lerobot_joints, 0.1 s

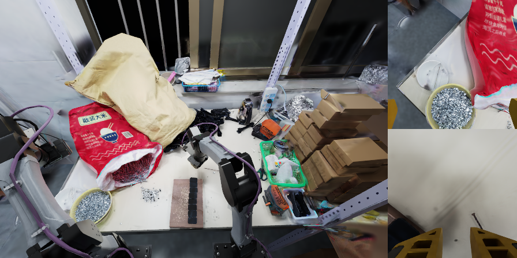R joints 22 111 84 -52 0 -24, 379 -78 81, 19 7 -98, 71 -70 9, 20. L joints 42 81 106 -78 0 0, 236 443 354, 46 41 -79, 67 -74 0, 93. Camera -91 -50 827, 69 -1 -72, -3 -100 -1
{"right_j1.pos": 21.9, "right_j2.pos": 111.0, "right_j3.pos": 84.5, "right_j4.pos": -51.9, "right_j5.pos": 0.5, "right_j6.pos": -23.7, "right_grip.pos": 21, "left_j1.pos": 41.9, "left_j2.pos": 80.5, "left_j3.pos": 106.1, "left_j4.pos": -77.7, "left_j5.pos": 0.0, "left_j6.pos": 0.1, "left_grip.pos": 100}

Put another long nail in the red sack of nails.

{"right_j1.pos": 17.8, "right_j2.pos": 113.4, "right_j3.pos": 88.1, "right_j4.pos": -60.2, "right_j5.pos": -1.9, "right_j6.pos": -43.2, "right_grip.pos": 22, "left_j1.pos": 41.9, "left_j2.pos": 80.5, "left_j3.pos": 106.1, "left_j4.pos": -77.7, "left_j5.pos": 0.0, "left_j6.pos": 0.1, "left_grip.pos": 100}
